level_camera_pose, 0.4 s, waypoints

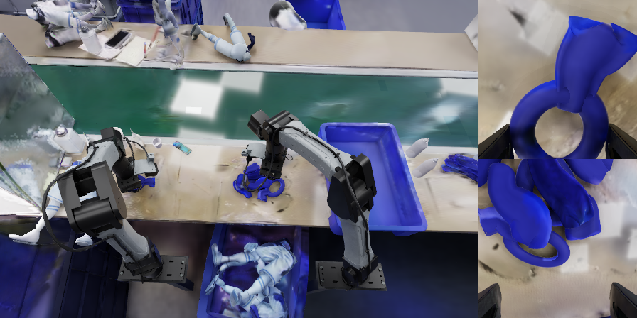R 128 809 426, 8 100 0, 29 -3 96, 76. L -367 873 401, -2 100 4, 38 4 -92, 64. Camera 922, 1 87 50, 100 -1 0
R532702357508600500529497596076 L408718350498600504538504408064

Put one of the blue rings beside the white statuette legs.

R531705355508600498527499596075 L409724348499600500537500407024
